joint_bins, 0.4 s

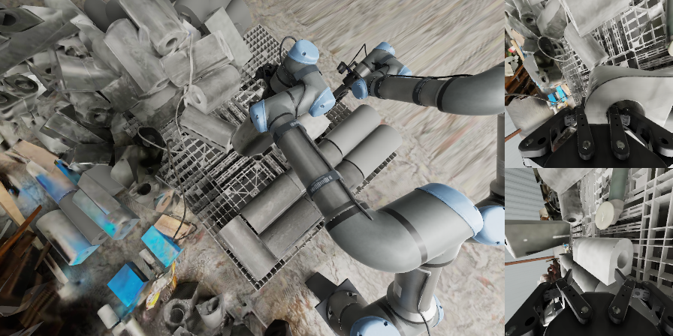R joints -99 -145 -85 -56 146 -20, 659 -272 186, -2 84 -55, 1 -55 -84, 87. L joints -101 -133 -64 -74 116 4, 740 80 377, 8 43 -90, -27 -86 -43, 39. Camera 458 331 1204, 17 -14 -97, -61 -79 1

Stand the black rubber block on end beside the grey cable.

128 128 128 128 128 128 255 125 121 140 122 127 131 20
